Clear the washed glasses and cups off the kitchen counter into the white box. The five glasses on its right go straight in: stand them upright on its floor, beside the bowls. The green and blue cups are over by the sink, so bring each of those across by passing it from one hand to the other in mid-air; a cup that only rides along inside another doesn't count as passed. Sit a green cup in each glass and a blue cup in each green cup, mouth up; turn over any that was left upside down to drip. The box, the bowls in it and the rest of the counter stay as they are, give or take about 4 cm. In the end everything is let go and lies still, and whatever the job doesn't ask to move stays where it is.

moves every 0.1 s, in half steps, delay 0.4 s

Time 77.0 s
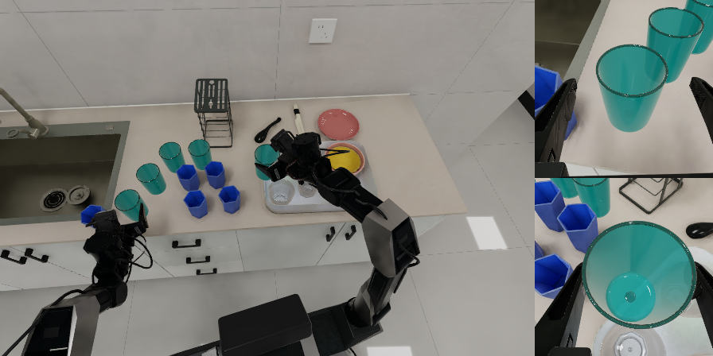C559 R506666370435546561568500573073 L402689337476523594597500524095

R530544551 L496536520
R520558531 L497528516498502499487
R510572514 L500522515500502500487
R506570502 L500514513502502501492
R506564500 L500508508502502501460
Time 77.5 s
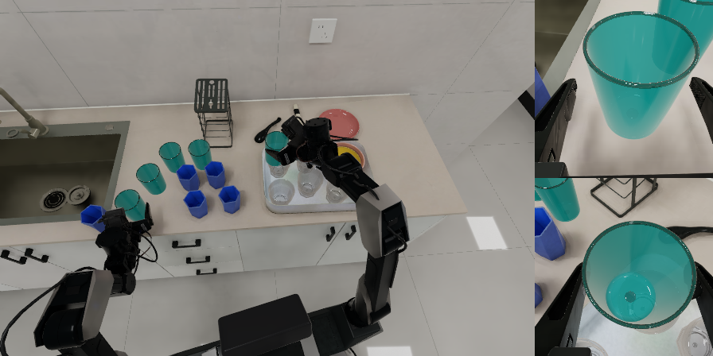C559 R513671385436546561569499573073 L400702344476524594597500525095

R504558499 L501500504502502501460
R504550499 L501498502502500501460
R504544499 L501500502500502500460
R504524499498500499517 L503468503500502500460
R504510499498500499517 L501438502502502501460
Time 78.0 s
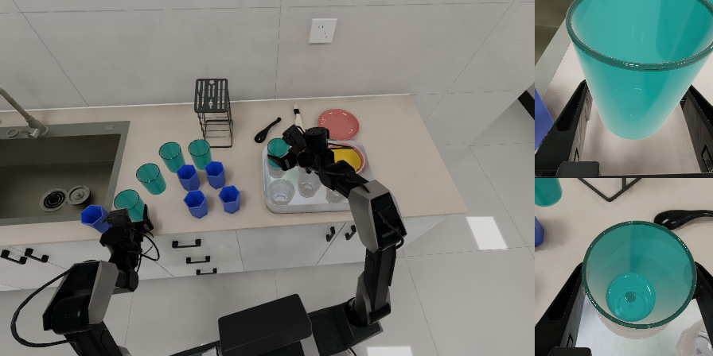C559 R515684389436545562569499572073 L399707345477525594597500524068

R504502501500500500514 L501440502
R504502501 L502430507508508502490
R504502501 L505428504502516501490
R504504499 L503410505504518501490
R504502501 L499422504508510500490
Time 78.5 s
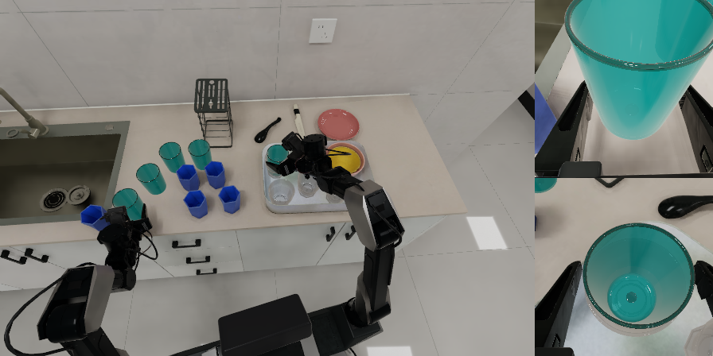C559 R515691388436546562569499572087 L399703345477527594597500524067

R504492499 L519436506506512500490
R505480497 L542442507504518501490
R505474497 L554434508504520501490
R502476499 L542442507506514502490
R503472497 L550460507506516502490
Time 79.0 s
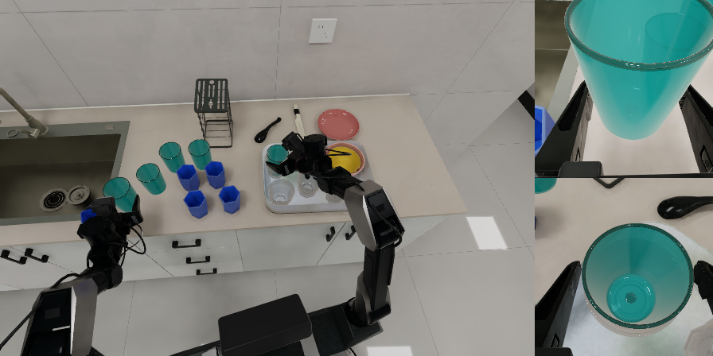C559 R515691389436546562569499572087 L400688346487526596599500514067

R504468493500498500500 L569476509504518501490
R505458491 L584478511502522499490
R504466495 L562480509502516501490
R502466488504494501513 L560480508504516501490
R500466479502488501513 L573484508502518501490
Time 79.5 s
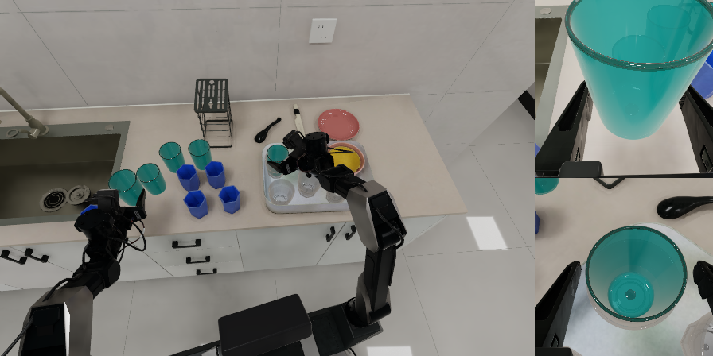C559 R516688388436547561569500572087 L410680347498526597600500502067

R501456477502488501507 L587486510502522499490
R502464486502492501500 L563486507504516499490
R499466483502492501500 L563488507504516501490
R499470477502490501500 L573486508502518501490
R497462470501488502500 L587482508502522499490
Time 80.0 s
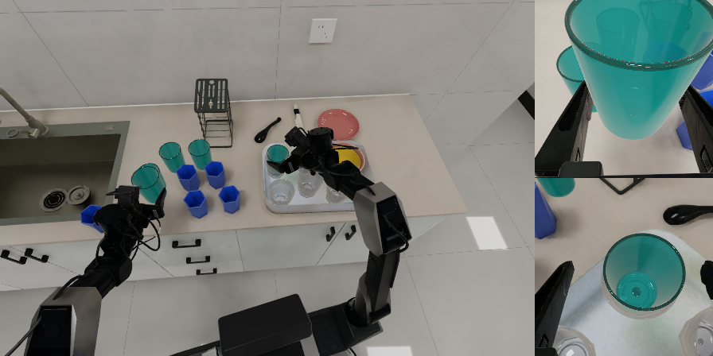C559 R516681384433547557564500576099 L425678348511526596599500488067

R498470479502492501500 L563486507504516499490
R498470479502492501500 L563486507504516499490
R496470472502488501500 L573486508502518501490
R495464467502488501500 L588484506502522501490
R497470476502492501500 L564486503502518499490
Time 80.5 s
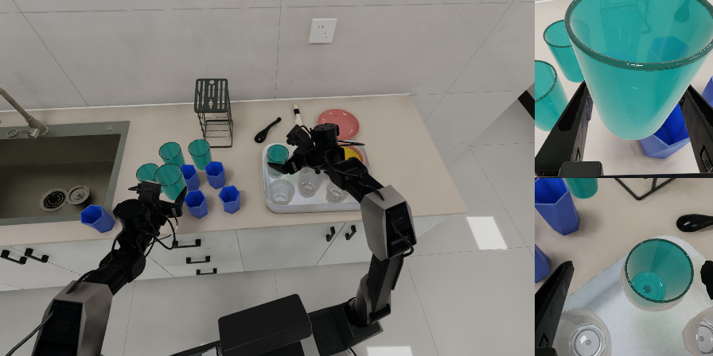C559 R515674379428547551558500582100 L441676350524526594597500476067

R495470475502490501500 L563486505504516499490
R492472470502488501500 L571486507502518501490
R494466467502488501500 L588482506502522499490
R495472475502492501500 L563486505504516499490
R495470475502492501500 L564486503504516499490
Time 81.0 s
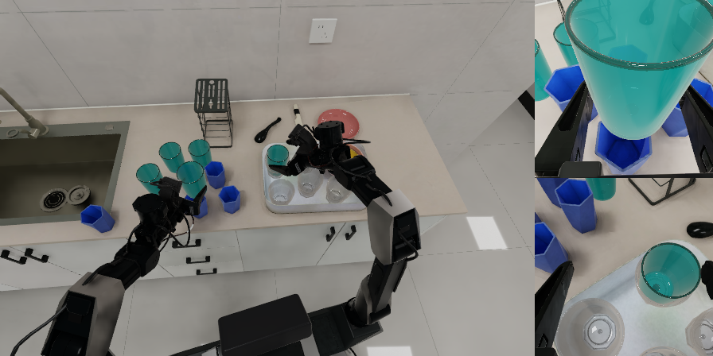C559 R515669373424547545551500586100 L455676352535526590593500464067

R493470469502488501500 L572488503502518499490
R490464464502486501500 L587482504502522499490
R494472473502490501500 L564486503502516499490
R491472474502490501500 L563486505502516499490
R493472469502488501500 L572488503502518501490
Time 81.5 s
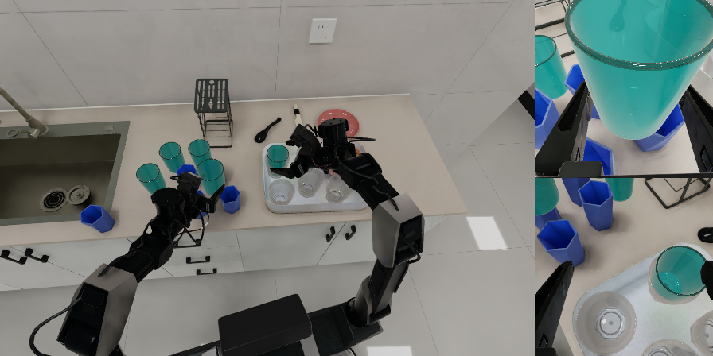C559 R515663367421547538544500590100 L470675353546526585588500452067

R492468466501486502500 L585480503504522499490
R493476475502490501500 L565484501504516499490
R494478479502492501500 L552486501502512499490
R492482479500492500500 L548488500502512499490
R493482481500492500500 L548484500503514497490
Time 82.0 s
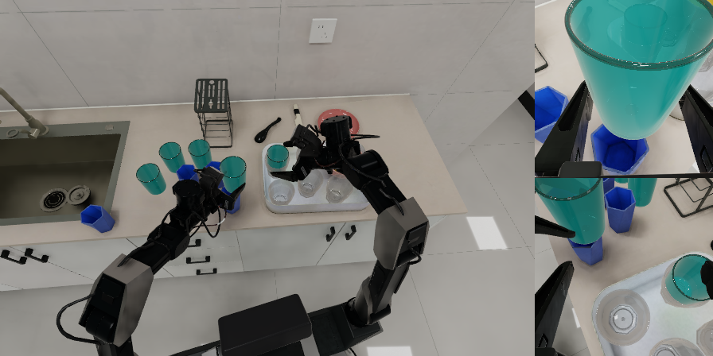C559 R514657360417547531535500594100 L486674355557527578581500441067

R495484484502492501500 L542488500502512499490
R493492488 L534488500502508499490
R495496490 L528488496504508499490
R495494490500496500500 L526486496504508499490
R495492490 L524488497502506499490
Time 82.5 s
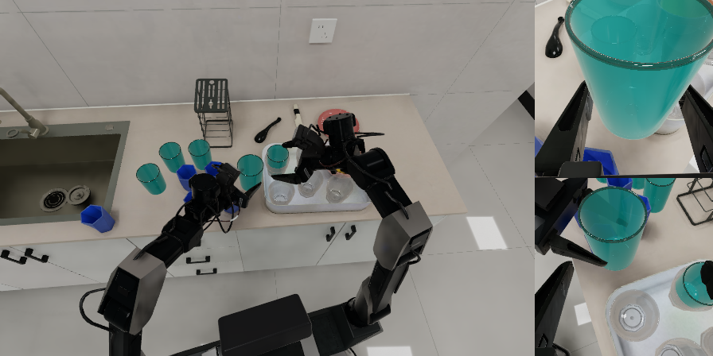C559 R513652355415546526529499596100 L496673356564526572575499433067

R495490490500496500500 L526488497502506499490
R495494490 L526488496502506499490
R495498494 L521488494502506499490
R495500496 L514488494
R497500497 L510490495
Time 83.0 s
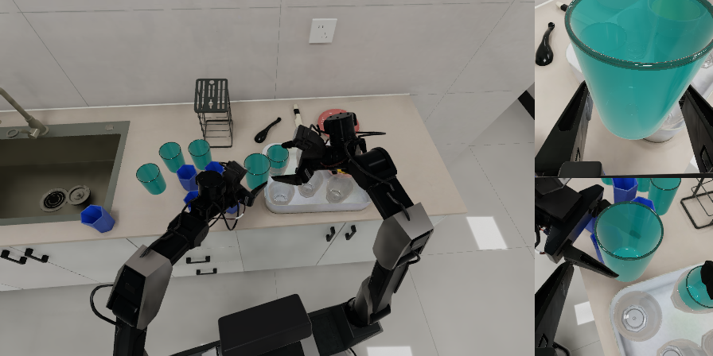C559 R513650353415546524527499596100 L501673357567526570572500431067

R495500496 L508490494
R495500496 L508490494
L510490495
L507492496
L502494499
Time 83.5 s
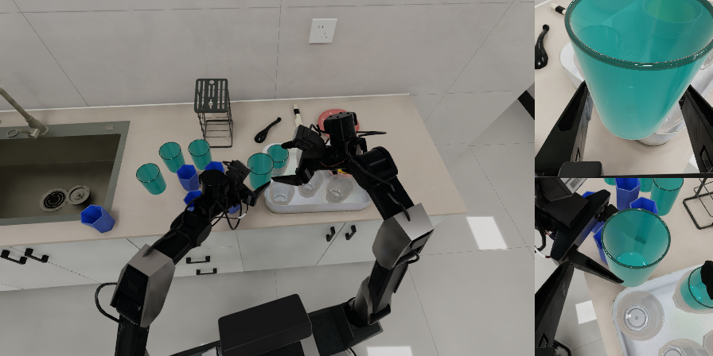C559 R513650352414546523526499597100 L503673357568526569571500430067

L500496500
hold
hold
hold
R479516508500498500500
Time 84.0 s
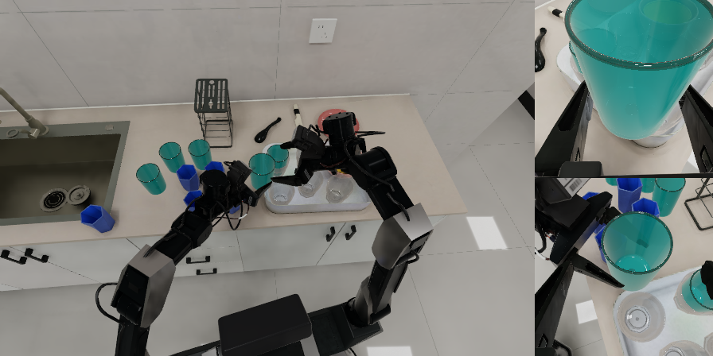C559 R512650352414546523525499597100 L504672356569525568570500429067

R455532516
R447546517
R450552514
R464544508498498499489
R477538506500498500489
R491522503500500500460
R496510501498500499460
R498500499500500500460
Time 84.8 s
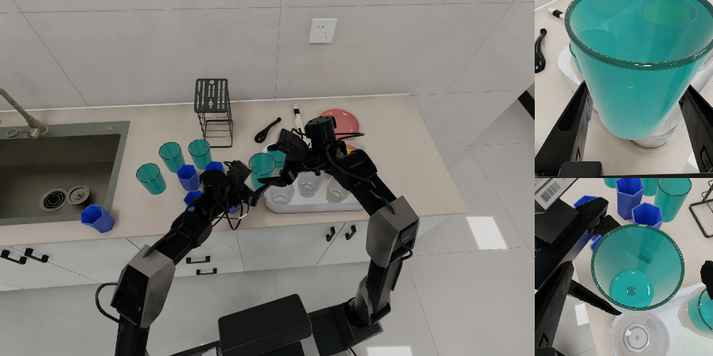C559 R503657355414546522524499597098 L504672356569525568570500429067

R498500499500500500460
R498500501500500500460
R496498501499500502460
L500500500500500500529
L500500500500500500529
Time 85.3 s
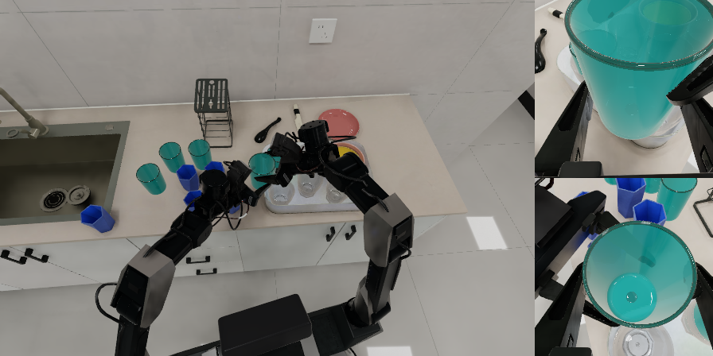C559 R501661356414546522524499597072 L504672356569525568570500429067

L502502501500500500524
L501506498498500499506
L501506498
L500506500
L500506500
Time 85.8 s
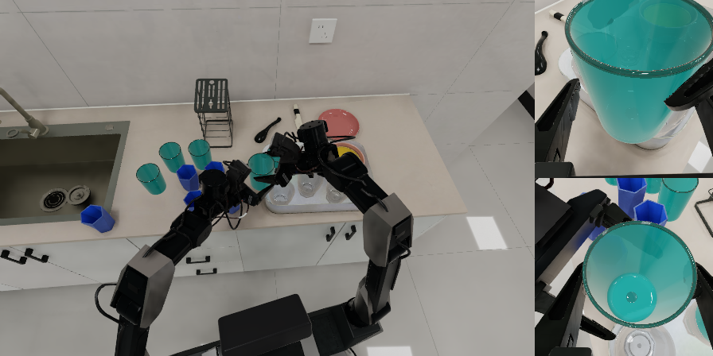C559 R500661356414546521524500597072 L504671356569524568570500429092

L481498480
L462490461
R508496507500502500490 L439484460500492500500
R516490515500504500490 L423486472502482501500
R519486519 L423496478500478500500
R521488521501512498490 L422508489498478499500
